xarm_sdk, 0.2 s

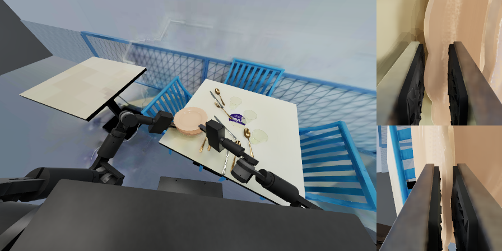R 508 -34 86, 69 62 -38, -29 -25 -92, 4. L 542 130 21, 32 -70 -64, 27 -58 77, 11. Base. Head 6 54. Camera 152 8 609, 56 6 -82, 10 -99 0
right.set_servo_cartesian([507.8, -33.6, 85.6, -112.4, 0.2, -48.3])
right.set_gripper_position(43)
left.set_servo_cartesian([542.4, 130.2, 20.8, 129.6, -0.1, 24.8])
left.set_gripper_position(105)
base.move(0.0, 0.0, 0.0)
head.move(5.7, 54.4)

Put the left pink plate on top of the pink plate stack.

right.set_servo_cartesian([510.9, -37.7, 82.2, -114.5, 0.4, -49.0])
right.set_gripper_position(0)
left.set_servo_cartesian([542.4, 130.3, 20.6, 129.6, 0.0, 24.8])
left.set_gripper_position(0)
head.move(5.7, 54.3)
